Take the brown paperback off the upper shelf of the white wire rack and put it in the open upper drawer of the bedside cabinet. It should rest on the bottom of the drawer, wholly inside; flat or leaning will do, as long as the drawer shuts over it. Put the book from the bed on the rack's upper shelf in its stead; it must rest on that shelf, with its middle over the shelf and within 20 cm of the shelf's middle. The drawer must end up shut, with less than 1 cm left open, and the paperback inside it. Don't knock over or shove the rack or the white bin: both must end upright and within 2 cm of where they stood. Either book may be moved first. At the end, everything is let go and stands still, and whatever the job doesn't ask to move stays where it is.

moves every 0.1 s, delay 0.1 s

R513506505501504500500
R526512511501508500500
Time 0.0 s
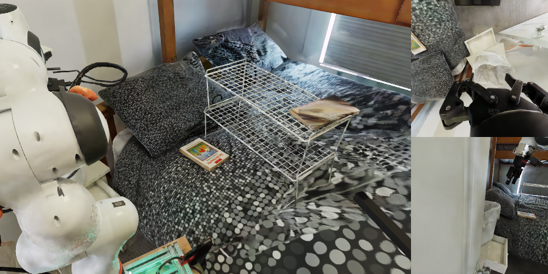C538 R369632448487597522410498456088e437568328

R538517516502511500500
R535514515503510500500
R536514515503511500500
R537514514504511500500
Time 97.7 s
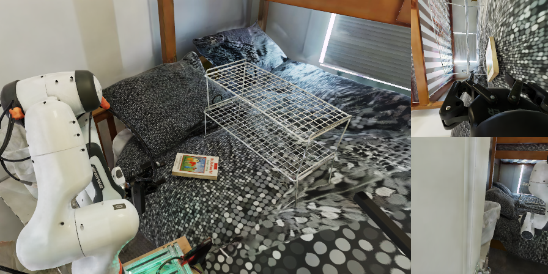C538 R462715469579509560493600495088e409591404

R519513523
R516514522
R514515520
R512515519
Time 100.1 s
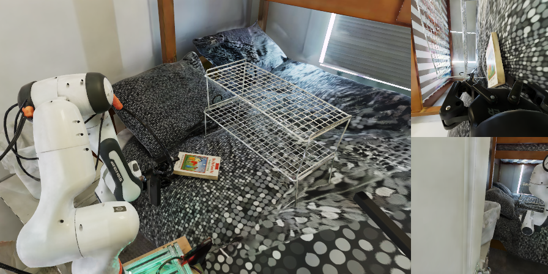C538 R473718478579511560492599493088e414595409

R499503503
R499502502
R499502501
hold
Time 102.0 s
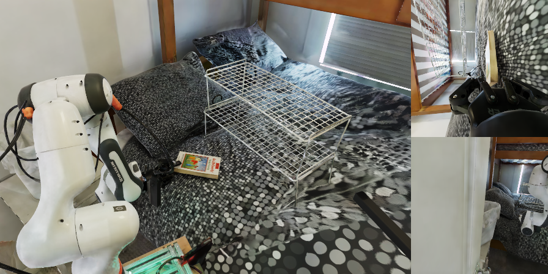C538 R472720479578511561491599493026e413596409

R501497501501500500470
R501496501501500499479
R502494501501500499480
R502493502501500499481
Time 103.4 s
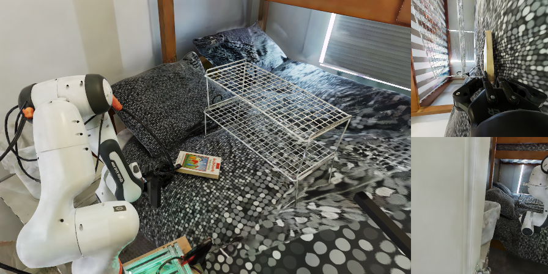C538 R472721479578512561491599492020e413597410

R502502502
R502503501
R502502501
R502501500
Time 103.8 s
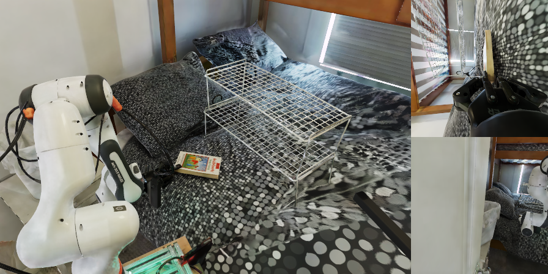C538 R472722479578512561491599491020e412597410

R502500500
R502499500
R502499500
R502499500
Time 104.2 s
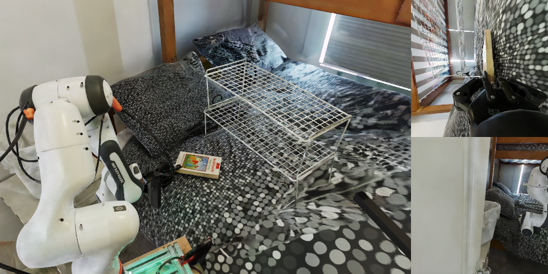C538 R472723479578512561491599492020e412598411

R502499500
R502498499
R501498499
R501498499
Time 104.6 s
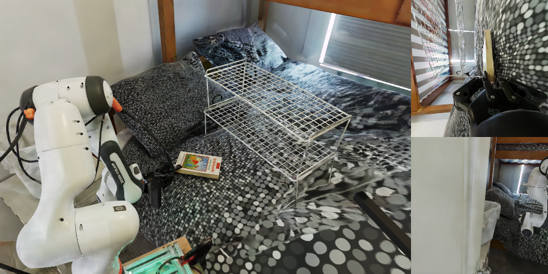C538 R473723479578511561491599493020e412598411

R501498499
R501497499
R501497499
R501497499
R501497499
R501490499
R501483499
R500476499
R500469499
R499455498
R499443496
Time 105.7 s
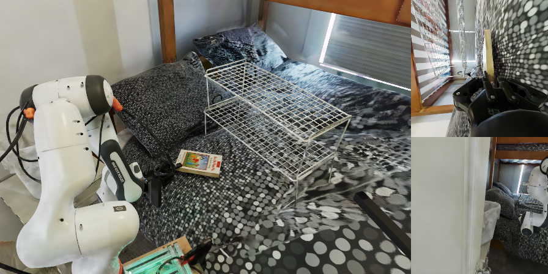C538 R473718480579510561491599495020e414594408

R499434495
R499430494
R498447493497499500490
R497465491496499500490
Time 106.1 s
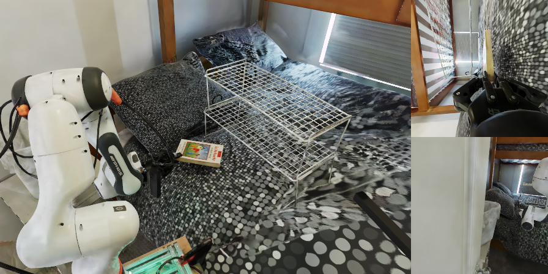C538 R474704481579508560492600497020e416587401

R496481491496499500490
R496491493496498500490
R496494495496498500490
R496494497497498500490
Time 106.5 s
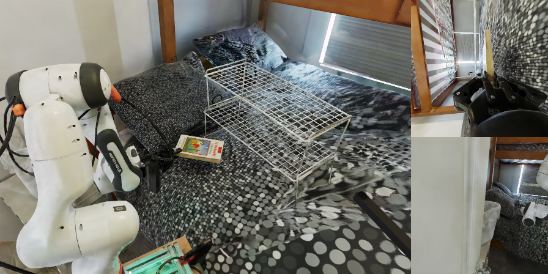C538 R474701480579509560492600496020e418582396

R496493498497499500490
R496493498497499500490
R496493498497499500490
R496493498497499500490
R497493498497499500490
R497492498
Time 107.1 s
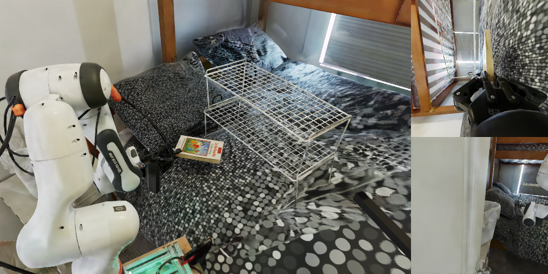C538 R473701480579510560491599495020e418582396

R498493498
R499495498
R499496498
R499497498
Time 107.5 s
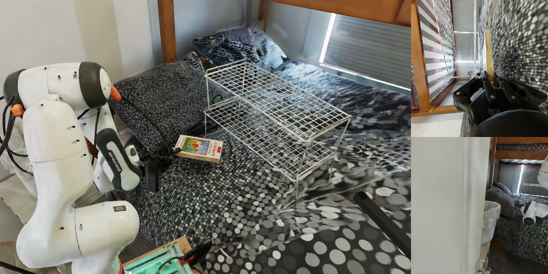C538 R473700479579511560491599494020e418581395

R499497498
R499497499
R499497499
R499497499
R499497499
R499497499
R499497500
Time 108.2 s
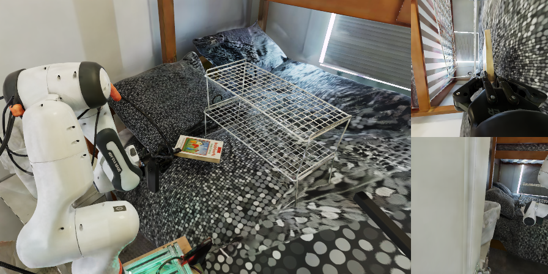C538 R473700479579511560491599494020e418581394

R499498500
R498498500
R498498500
R498498501
R499498501
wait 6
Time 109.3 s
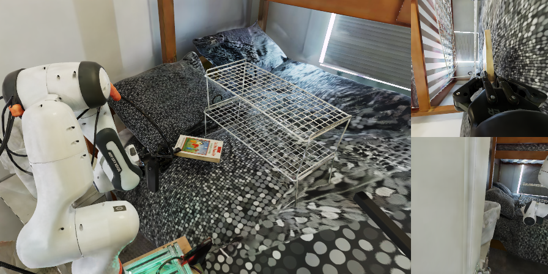C538 R473699479579511561491599493020e418580394

hold
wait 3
R501478498501501499490
R501455497
R502434496502503498490
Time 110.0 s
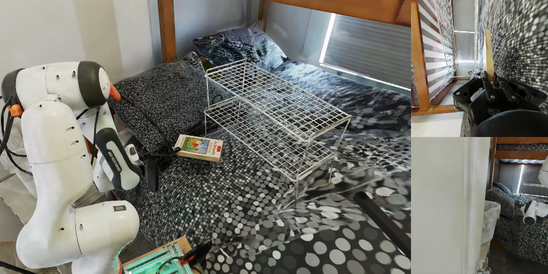C538 R473696479579510561492599493020e420578390

R502421493502504498490
R502417490502505499490
R503419487501505499490
R505421485501505500490
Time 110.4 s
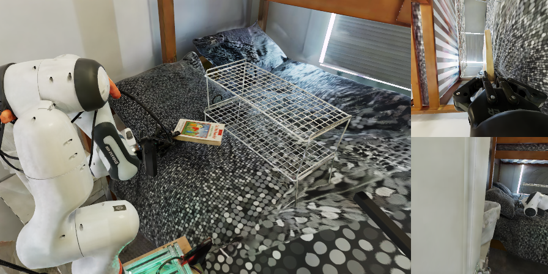C538 R473673480581506559496600496020e425570374

R507423485501505499490
R511424484502505499490
R514425485502504499490
R520427486502504499490
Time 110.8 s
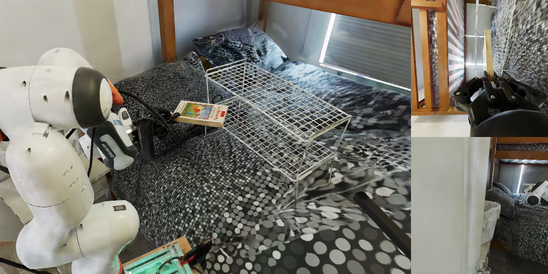C538 R475650478582502557498600498020e432566354

R526428487502504499490
R538437493501503498490
R548446500501502498490
R553464509
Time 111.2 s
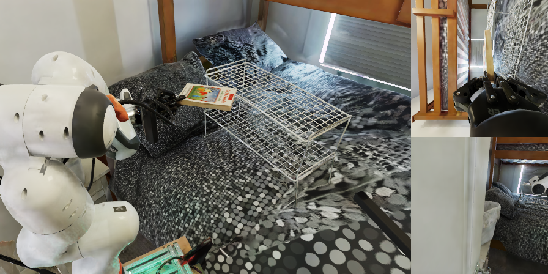C538 R486631474584501554499600500020e438566339

R553477516
R548487521
R546493526
R546496530
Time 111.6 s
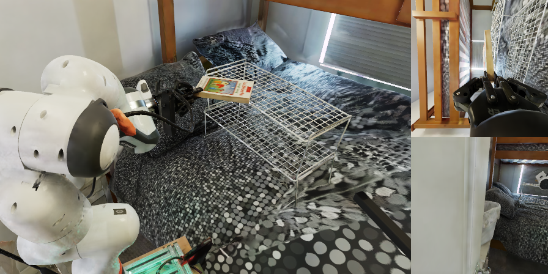C538 R499627475584501554499600499020e440566337

R545497531
R548499532
R549500533
R547500533
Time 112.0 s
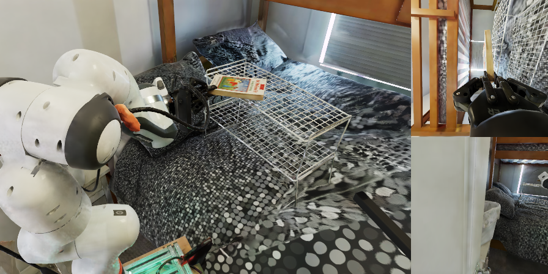C538 R511627479584501554500600498020e440566343

R547504534
R546508534
R535508531
R531513530
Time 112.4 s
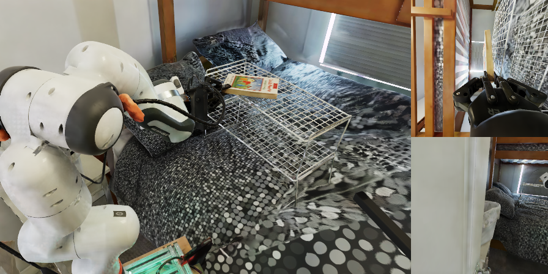C538 R524630483584501554500600498020e439566353

R525515529
R521514526
R518515523
R515514521
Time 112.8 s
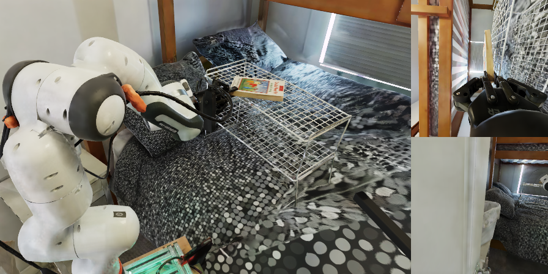C538 R528635486584501554500600498020e439567361

R512511519
R509509517
R508508516503500499490
R507507514503500499490
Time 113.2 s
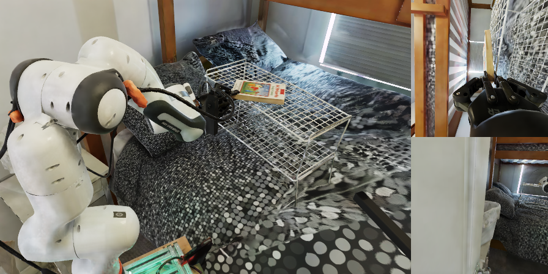C538 R529638487584501554500600498020e438567365

R507507514503500499490
R507506513503500499490
R507506513504500499490
R507503513504500498490
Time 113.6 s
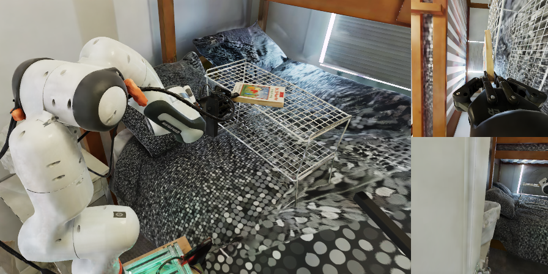C538 R529641488584502554499600498020e438568367

R507501512503500498490
R507501512503501498490
R507501512503501498490
R507501512503501498490
R507501512503501498490
R507500512502501498490
R506500511
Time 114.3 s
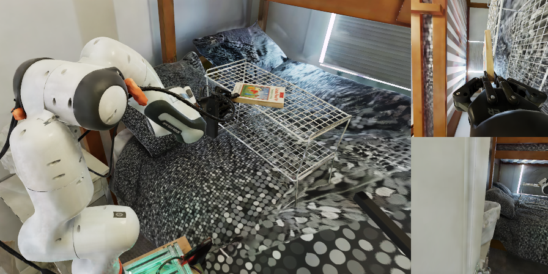C538 R530641488584501554500600498020e438568368

R506500511
R504500509
R504500508
R504500507
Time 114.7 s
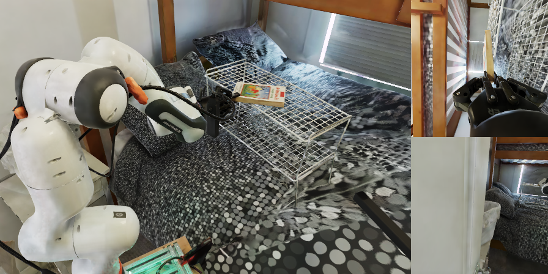C538 R530641489584501554500600498020e438568369

R504500507
R503500507
R503500507
R503500507
R502500506
R502500505
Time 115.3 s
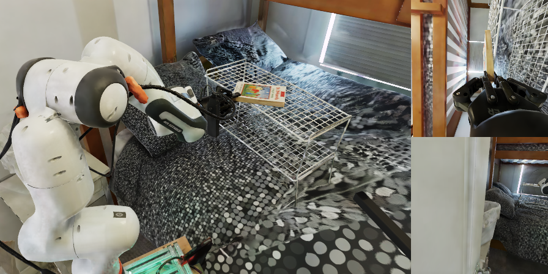C538 R531641490584500554500600499020e438569370

R502500505
R501500505
R501500505
R501500505
R501500505
R501500505
R501500504
R501500503
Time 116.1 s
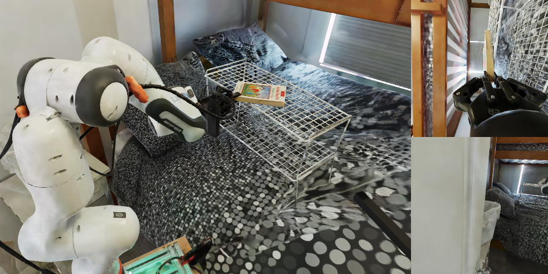C538 R531641491584499554501600499020e437569371

hold
hold
hold
hold
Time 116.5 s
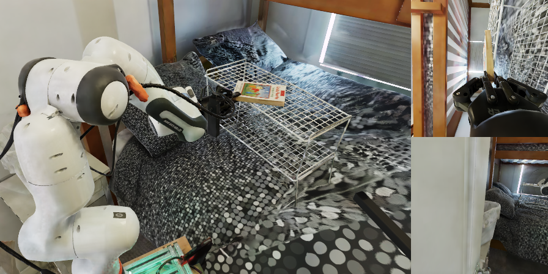C538 R531641491584499554501600500020e437569372

hold
R500499499501500501540
R500499499501500501540
R500499499500500500540
R499503498500500501533
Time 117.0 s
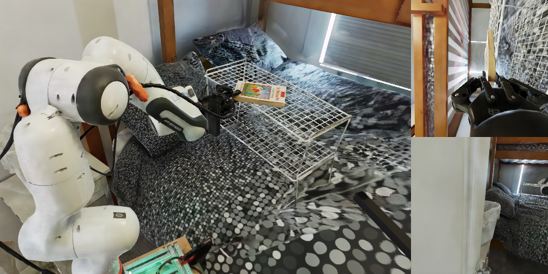C538 R531640491585498553502600501038e437569372

R498506497499500501524
R498507497499499502515
R497508497499499502507
R497508497
